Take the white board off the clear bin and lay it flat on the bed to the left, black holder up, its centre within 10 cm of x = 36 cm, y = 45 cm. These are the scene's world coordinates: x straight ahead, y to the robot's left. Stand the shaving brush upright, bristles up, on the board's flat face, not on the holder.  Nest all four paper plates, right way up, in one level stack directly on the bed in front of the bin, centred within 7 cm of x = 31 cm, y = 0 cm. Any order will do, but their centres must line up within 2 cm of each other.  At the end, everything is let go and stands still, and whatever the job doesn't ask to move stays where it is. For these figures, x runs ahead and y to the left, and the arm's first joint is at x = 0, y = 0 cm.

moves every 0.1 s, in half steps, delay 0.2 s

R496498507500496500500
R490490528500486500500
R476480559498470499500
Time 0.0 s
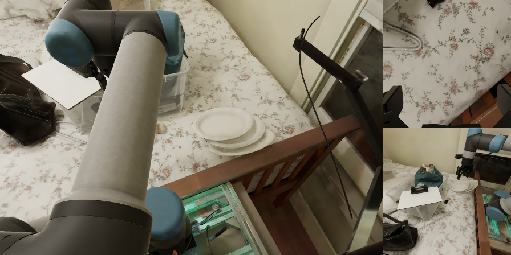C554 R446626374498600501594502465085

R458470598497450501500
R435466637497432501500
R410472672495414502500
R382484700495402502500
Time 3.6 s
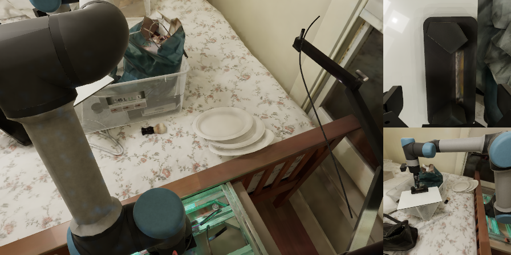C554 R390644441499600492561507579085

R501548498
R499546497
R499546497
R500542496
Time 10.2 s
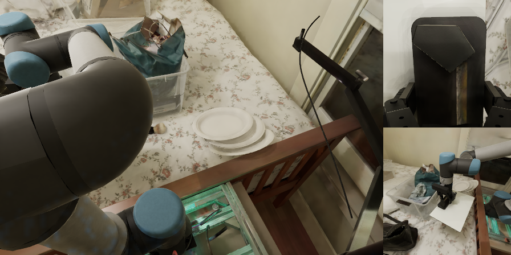C554 R396651377500600494489506599058

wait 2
R487510502
R453538507
R402584505500498500490
R346638496
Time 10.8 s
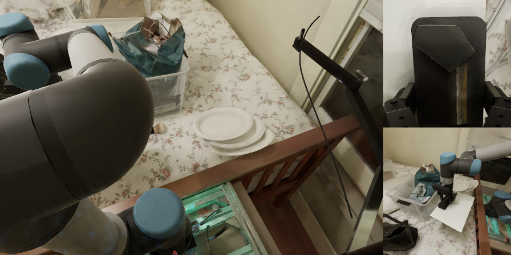C554 R395651376500600495488505599058

R298690476501496498490
R329662473
R311694446501496498490
R364646454
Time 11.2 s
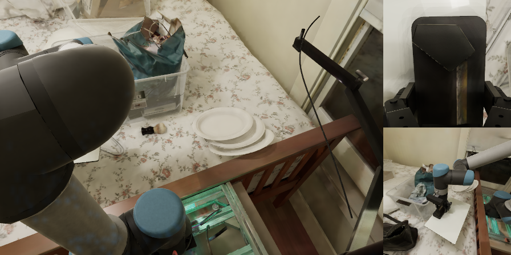C554 R380664376500600495487505599058

R350676428501496498490
R350692408
R381658422
R392656414500498500490
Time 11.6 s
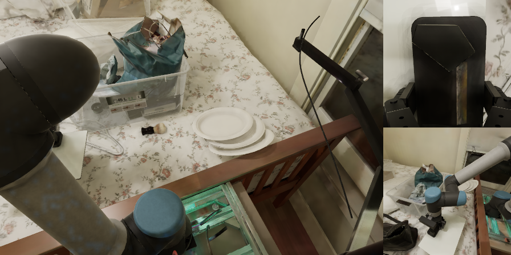C554 R361684370501600496485504599058

R418626428
R444590448
R464558465
R480534483
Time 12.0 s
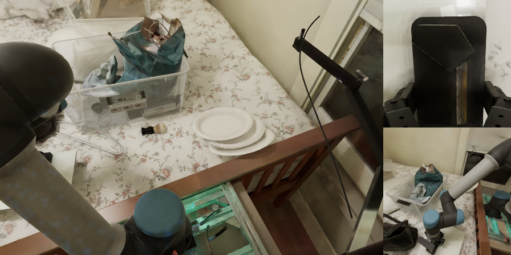C554 R347704359501600496484504599058

R489518492
R495510497
hold
R503498504
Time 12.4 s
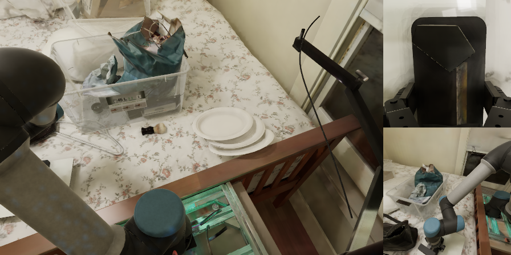C554 R344708356501600496484504599058

R503494504
R504494505
R504494505
R503494504
R501494503
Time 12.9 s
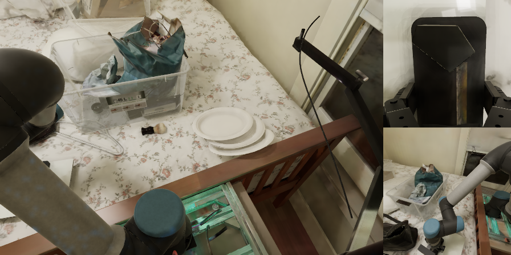C554 R344709356501600496484505599058

R502496501
hold
hold
hold
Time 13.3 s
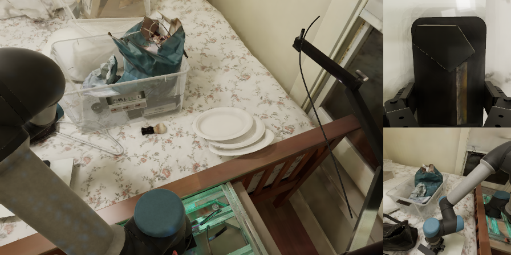C554 R344708356501600496484505599058

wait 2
R500506500
R500510500
R498514499
R500516500
R501518498
R501518498
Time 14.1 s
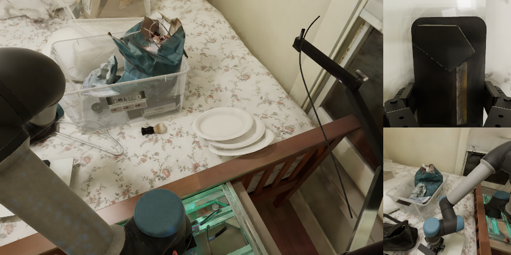C554 R344708356500600496484504599058

R501518498
R501518498
R501518498
R501518498
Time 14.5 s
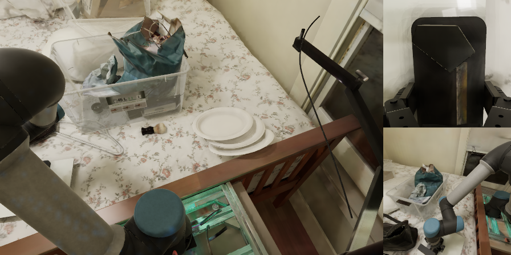C554 R344710357500600496484504599058

R501518498
R502518496
R502518496
R502516496
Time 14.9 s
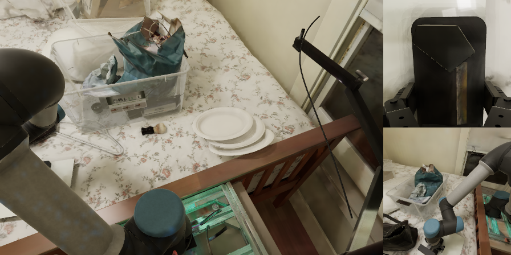C554 R344711357500600496484504599058

R502516496
R501516498
R501516498
R501518498
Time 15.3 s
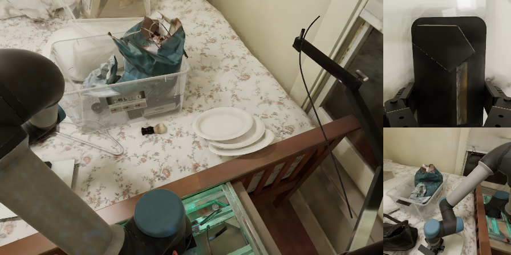C554 R344712357500600496484504599058

R501516498
R501514498
R501512498
R502510496
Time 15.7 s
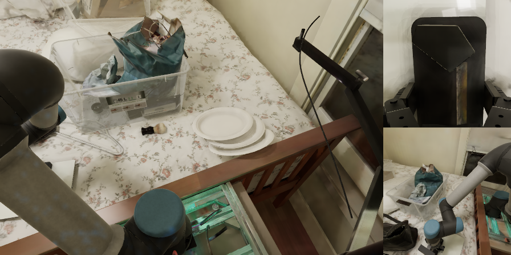C554 R344713357500600496484504599058

R501508498
R501506498
hold
hold
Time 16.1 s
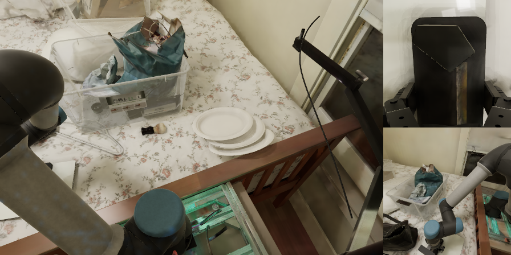C554 R344714356501600496484504599058

hold
hold
R500498500502498501527
R500498500502498501527
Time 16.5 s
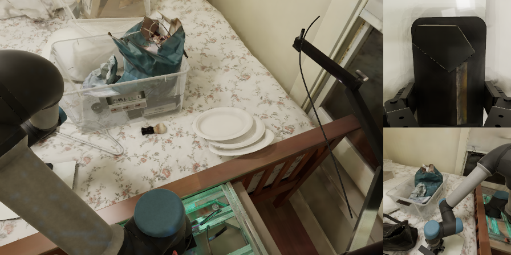C554 R344714356501600496484504599058

R500498500502498501527
R500498500500500500527
R500498500500500500525
R500496500500500500510
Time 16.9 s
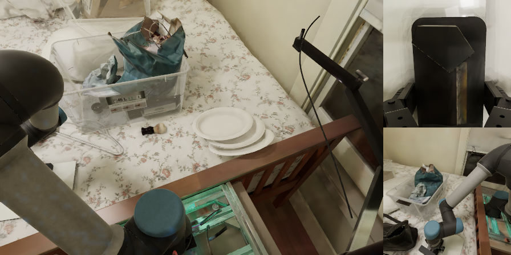C554 R344714356501600496483504599076

hold
hold
hold
hold
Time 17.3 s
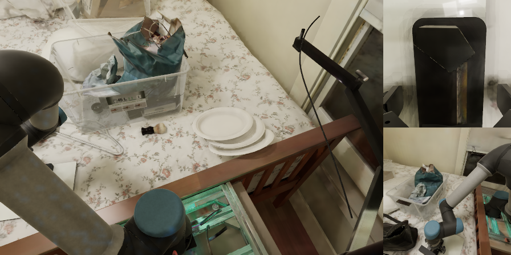C554 R344714356501600496483504599085

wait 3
R500490500
R500480500
R500470500
R500462500
R499458502
R499454502
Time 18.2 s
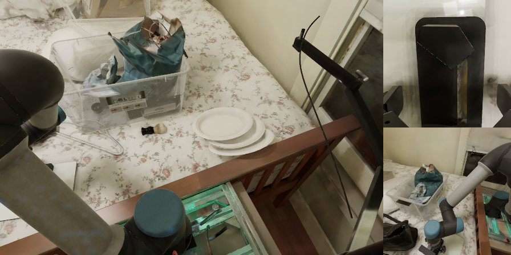C554 R344712356501600496483504599085

R496454503
R496454503
R496454503
R496454503
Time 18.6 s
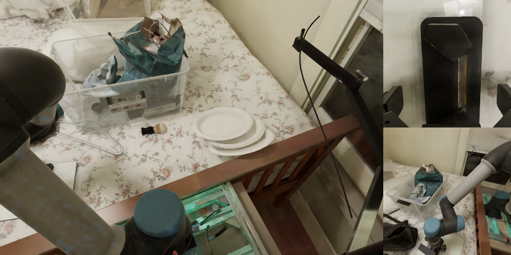C554 R344707356501600496483504599085

R497452501
R499452502
R499464502
R499474502
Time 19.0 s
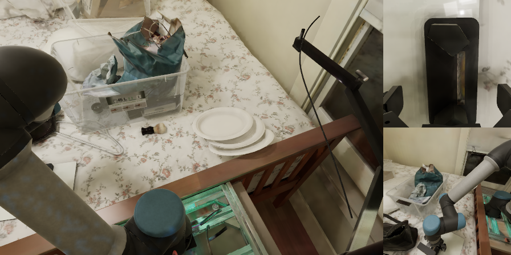C554 R344701356501600496483504599085

R496484503
R496492503
R496494503
R496496503
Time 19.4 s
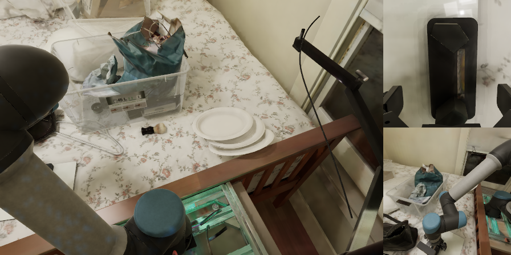C554 R344698356501600496483504599085

R496498503
hold
hold
hold
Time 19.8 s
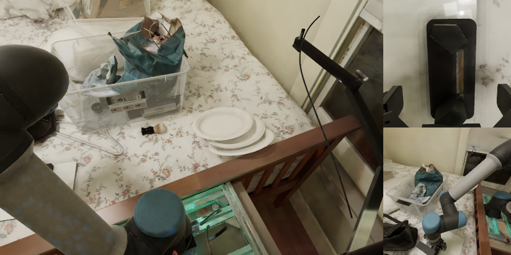C554 R344698356501600496483504599085

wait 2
R506502501500502500500
R514502507500510500500
R530502516500524500500
R550502526500540500500
R569500536500556500500
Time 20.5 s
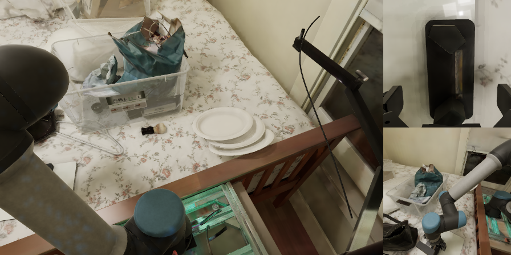C554 R344698357500600496485504599085

R589500545500572500500
R606500551500584500500
R622502552501598498500
R635502553501608498500
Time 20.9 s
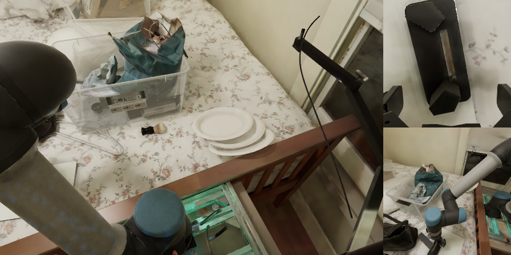C554 R351698360500600496505504600085

R644504548502616501500
R652504541502622501500
R656506534502626501500
R658506526500628500500
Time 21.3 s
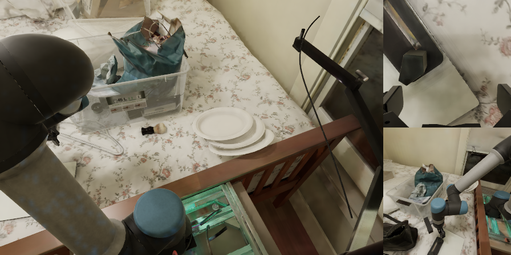C554 R366698367499600497546503588085

R655508518500628500500
R651508509499624502500
R641508502499620502500
R632508494499614502500
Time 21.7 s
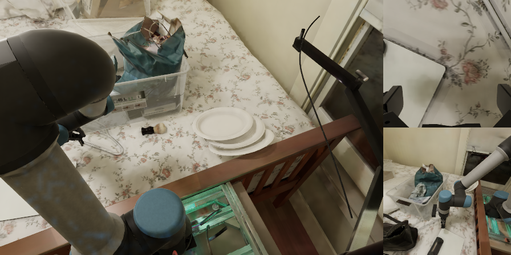C554 R385699371497600499585503553085

R618508490499604502500
R604508487499594502500
R589508486499580502500
R571508485499564502500
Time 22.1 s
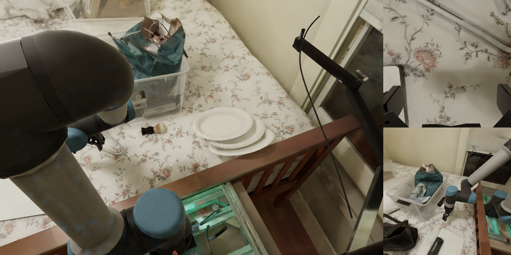C554 R400699371496600500600504508085

R551506488500546500500
R532504490500530500500
R519504494500518500500
R512502495500510500500
